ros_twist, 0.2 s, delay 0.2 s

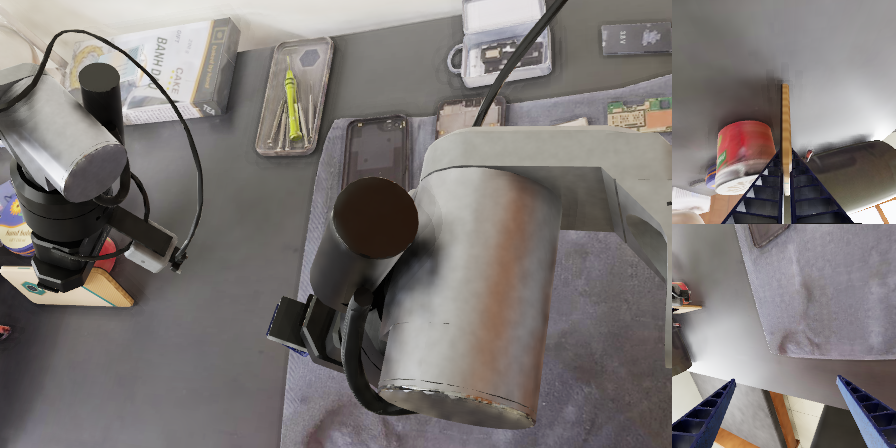R 270 -3 165, 11 49 -87, -20 -84 -50, 103. L 395 407 59, -19 48 -86, -97 4 24, 8. Camera 141 -213 722, 39 38 -84, 11 -92 -37

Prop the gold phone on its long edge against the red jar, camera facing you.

right_twist: {linear: {x: 0.000, y: 0.000, z: 0.000}, angular: {x: 0.00, y: 0.00, z: 0.00}}
right_gripper: {position: 0.103}
left_twist: {linear: {x: 0.000, y: 0.000, z: 0.000}, angular: {x: 0.00, y: 0.00, z: 0.00}}
left_gripper: {position: 0.019}
